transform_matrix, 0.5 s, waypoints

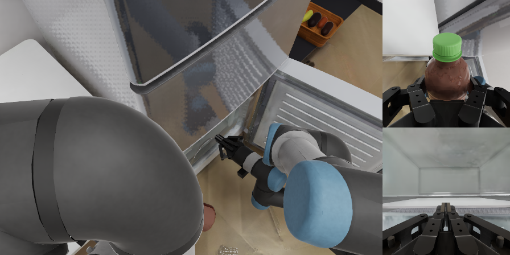R 504 -415 -421, 96 -2 -27, 2 100 0, 1. L 368 -13 75, 29 -76 -59, -16 -64 75, 60. Camera 187 59 757, 33 -33 -89, -71 -71 0
right matrix: -0.266 0.019 0.964 0.504 0.006 1.000 -0.018 -0.415 -0.964 0.001 -0.266 -0.421; gripper: 0.001
left matrix: 0.943 -0.157 0.294 0.368 0.129 -0.642 -0.756 -0.013 0.307 0.750 -0.585 0.075; gripper: 0.060

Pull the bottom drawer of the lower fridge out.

right matrix: -0.265 0.019 0.964 0.535 0.006 1.000 -0.018 -0.416 -0.964 0.001 -0.265 -0.424; gripper: 0.000
left matrix: 0.968 -0.027 0.248 0.355 0.185 -0.591 -0.785 -0.036 0.168 0.806 -0.568 0.053; gripper: 0.020
